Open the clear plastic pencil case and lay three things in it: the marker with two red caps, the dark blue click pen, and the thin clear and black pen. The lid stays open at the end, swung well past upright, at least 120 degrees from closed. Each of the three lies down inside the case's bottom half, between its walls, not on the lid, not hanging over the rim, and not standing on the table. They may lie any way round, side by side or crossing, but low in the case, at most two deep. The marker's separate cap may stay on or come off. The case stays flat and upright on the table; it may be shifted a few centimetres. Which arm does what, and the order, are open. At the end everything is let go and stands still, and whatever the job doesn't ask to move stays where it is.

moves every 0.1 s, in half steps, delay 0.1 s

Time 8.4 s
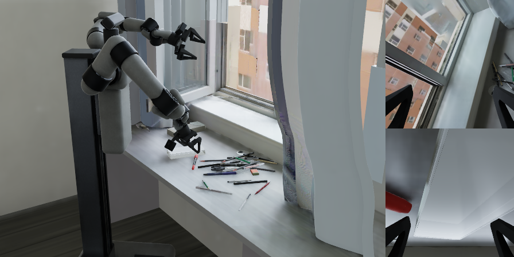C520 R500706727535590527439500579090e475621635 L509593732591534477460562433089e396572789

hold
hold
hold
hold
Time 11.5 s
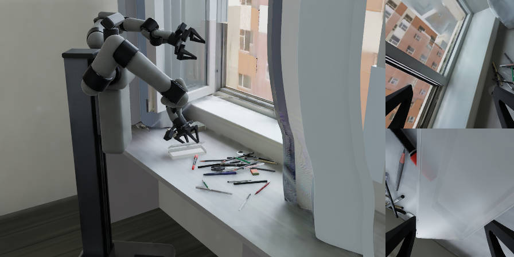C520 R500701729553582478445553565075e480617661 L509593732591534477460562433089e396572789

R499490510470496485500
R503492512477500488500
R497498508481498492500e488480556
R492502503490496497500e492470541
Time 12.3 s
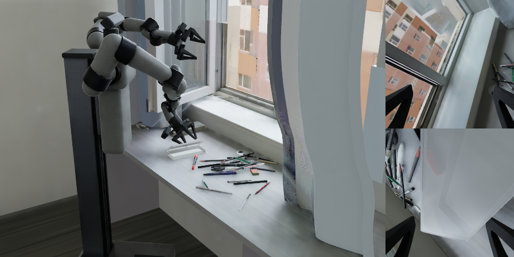C520 R499700731560571463450570551084e478609678 L509593732591534477460562433089e396572789

R488480505537504504500e514436464
R487468491557506508500
R495470474572514512500
R502474458576518514500
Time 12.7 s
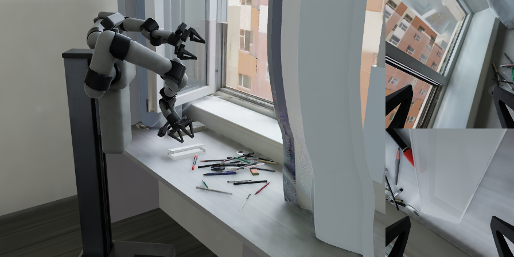C520 R494696733554583486448546572090e480602667 L509593732591534477460562433089e396572789

R505482453574522516500
R497490456570520519495
R494498460569520521495
R485516469563516525492
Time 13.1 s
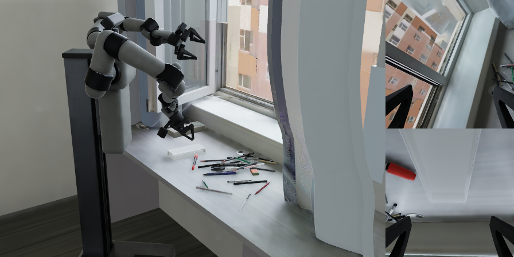C520 R495691728546585526456496590086e478601638 L509593732591534477460562433089e396572789

R484520482559514526492
R486524498548508521492
R488528505540502516492
R494520505521500508492
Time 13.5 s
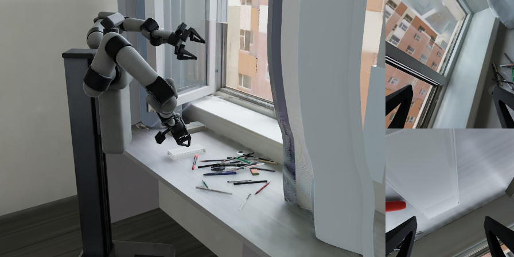C520 R492694725535576555466456583074e471608624 L509593732591534477460562433089e396572789

R498506502506502503492
R503496506502500500492
R502494504502500500492
R500496502502500500492
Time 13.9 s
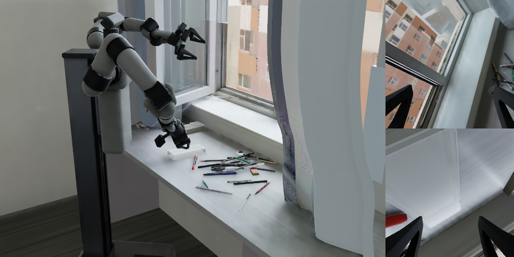C520 R492697725533574558468451581060e470612623 L509593732591534477460562433089e396572789

R498496504502500500492
R498498504502500500492
R500496502502500500492
R500498502500500500492
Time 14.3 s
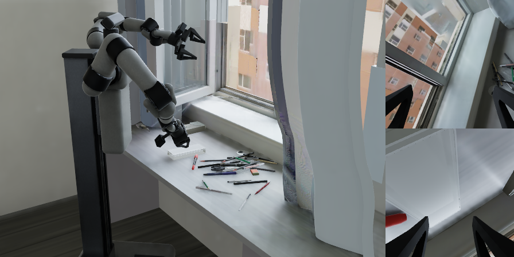C520 R492697725533574558468450581047e470612623 L509593732591534477460562433089e396572789

R498498502500500500492
R500500500500500500493
hold
hold
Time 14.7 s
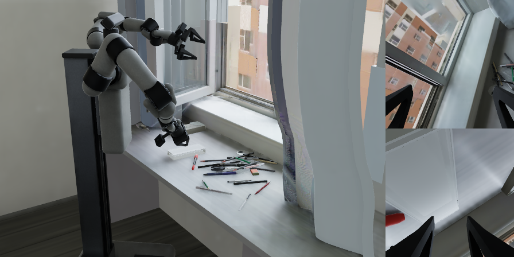C520 R491696726533574559468450580035e470612623 L509593732591534477460562433089e396572789

hold
hold
R491506493478494498540
R484510486455486497540
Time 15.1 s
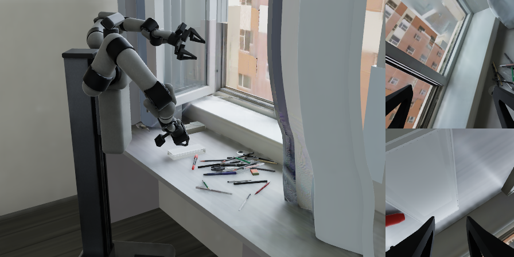C520 R491697725533575557468452582042e471611624 L509593732591534477460562433089e396572789

R474508487439478494540
R470510485433476495522
R472516487445480498511
R479520492460486498500
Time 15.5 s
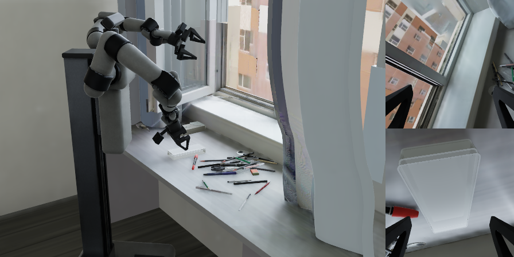C520 R487698723530591529456486589088e476604632 L509593732591534477460562433089e396572789

R495532488477494496500
R495538492490496499500
R495530492
R495514494
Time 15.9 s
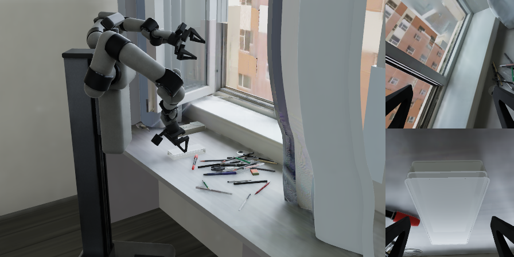C520 R487703722530594517453499588090e478604639 L509593732591534477460562433089e396572789

R494504499
R494504499
R496504498
R496504498
R494504499
R494504499
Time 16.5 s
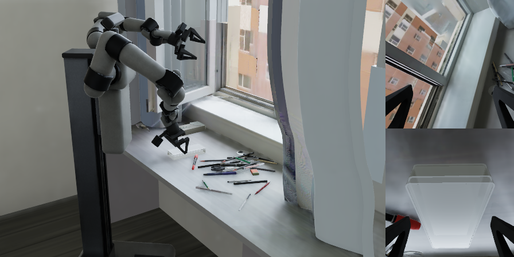C520 R487704722530594516453500588090e478605639 L509593732591534477460562433089e396572789

R498502498
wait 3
R498502498
R498504496
R498502496500500500495
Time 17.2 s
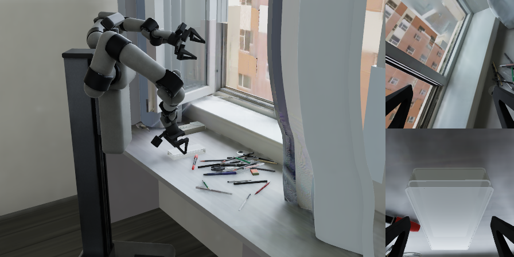C520 R486704721530594516452500588090e478605639 L509593732591534477460562433089e396572789

R500500498502500500495
R502500498502500500492
R498500498500500500492
R500500498500502500492
